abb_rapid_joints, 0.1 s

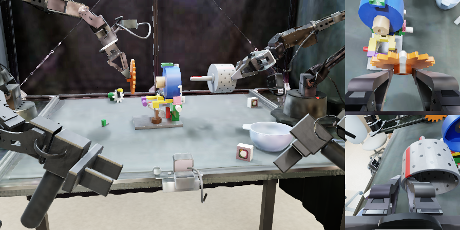R joints -15 -46 71 -101 -34 -74, -50 -204 178, -35 82 -46, 92 21 -33, 3. L joints 4 -22 37 -7 42 -1, 8 123 179, -4 -55 -84, -99 -10 11, 30. Camera -1022 106 369, 95 -11 -30, -12 -99 0
T_ROB_R: MoveAbsJ [-15.1,-46.1,71.2,-101.1,-34.5,-73.7], vmax, fine, tool0;
T_ROB_R: g_MoveTo 3.5;
T_ROB_L: MoveAbsJ [3.5,-21.5,36.7,-6.5,42.0,-0.9], vmax, fine, tool0;
T_ROB_L: g_MoveTo 29.5;

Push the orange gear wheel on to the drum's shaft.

T_ROB_R: MoveAbsJ [-33.7,-41.9,71.2,-101.9,-52.0,-75.5], vmax, fine, tool0;
T_ROB_R: g_MoveTo 0.0;
T_ROB_L: MoveAbsJ [3.7,-22.0,39.7,1.0,38.3,-1.8], vmax, fine, tool0;
T_ROB_L: g_MoveTo 0.0;
